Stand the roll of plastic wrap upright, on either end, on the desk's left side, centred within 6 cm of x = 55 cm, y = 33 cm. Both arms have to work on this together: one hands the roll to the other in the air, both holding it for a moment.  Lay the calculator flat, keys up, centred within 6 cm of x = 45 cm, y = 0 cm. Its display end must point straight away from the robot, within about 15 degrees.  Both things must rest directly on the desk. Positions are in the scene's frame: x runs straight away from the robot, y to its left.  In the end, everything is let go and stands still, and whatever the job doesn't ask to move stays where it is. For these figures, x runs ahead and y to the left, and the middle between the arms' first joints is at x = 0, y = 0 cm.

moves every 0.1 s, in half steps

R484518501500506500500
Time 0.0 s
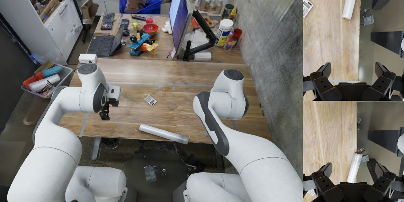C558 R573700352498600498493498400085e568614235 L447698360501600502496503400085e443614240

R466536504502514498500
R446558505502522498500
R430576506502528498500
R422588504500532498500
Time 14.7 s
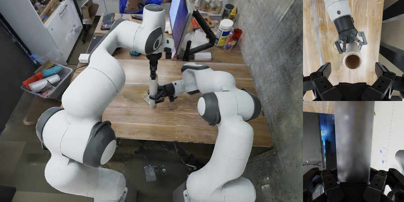C558 R494716398405500470530500405021e572634332 L505670401499600499496499400085e454609294

L500584500
L498560498
L496536496
L496516496506498498460
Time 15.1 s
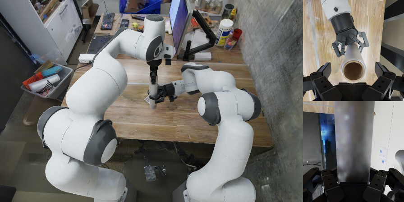C558 R494716398405500470530500405021e572634332 L505679401499600498496497400085e454609295

L498508498506498498460
L498506498506498498460
L496506496506500498460
L496506496506500498460
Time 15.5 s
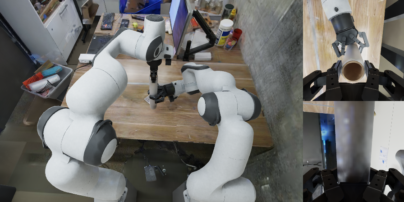C558 R494716398405500470530500405021e572634332 L505679401499600498496498400044e454609295

L496506496506500498460
L496506496506500498460
L496506496506500498460
L496506496
L496506496
L496506496
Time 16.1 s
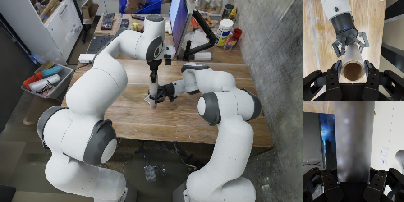C558 R494716398405500470530500405021e572634332 L505679401499600498496498400044e454609295

L496506496
L496506498
L496504498
L496504498
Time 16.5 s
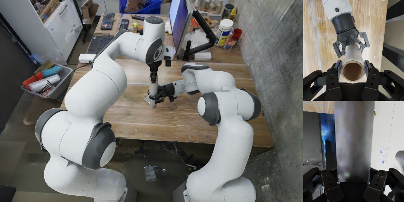C558 R494716398405500470530501405021e572635332 L505679401499600501496501400044e454609293

L496504500
L496502500
L496502500
R502498498498498498540 L496504500
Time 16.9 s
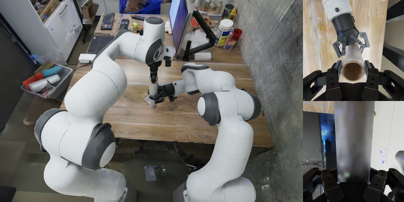C558 R494716398405500470530501405021e572635332 L505679401499600501496501400044e454609292

R502498498498498498540 L496504500
R502498498498498498540 L496502500
R502502500500500498540
R502510500500502496540 L498492502
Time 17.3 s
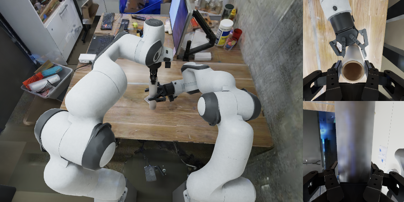C558 R494714398405498469531500405056e572635332 L505681401499600501496501400044e454609292

R502510500500502496529 L498486502
R502510498500502496517 L498484502
R502512500 L498484502
R502512500 L498484502
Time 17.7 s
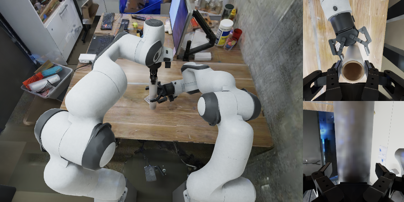C558 R494714398405498469531500405085e572635332 L505681401499600501496501400044e454609292

R504512500 L498484502
R504512500 L498484502
R504512500 L498484502
R504512500 L500486502
R504512500 L500488500
R502512500 L500492498
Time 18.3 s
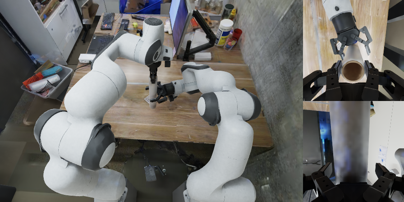C558 R494714398405498469531500405085e572635332 L505680401500600502496502400044e453608292

R518512503 L500496498
R532510508 L500496496
R561510517 L488496499
R581508524500502494500 L478498501
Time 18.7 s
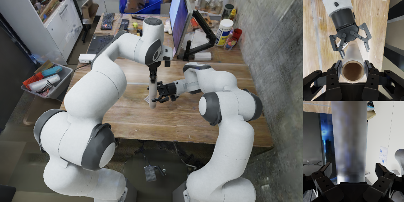C558 R497715399405500470530500405085e573635332 L504680401500600502496502400044e453608292

R577504524 L476498501
R557502525497506484500 L452498503
R535504524495512474500 L432498504
R511504521492516464500 L412500505
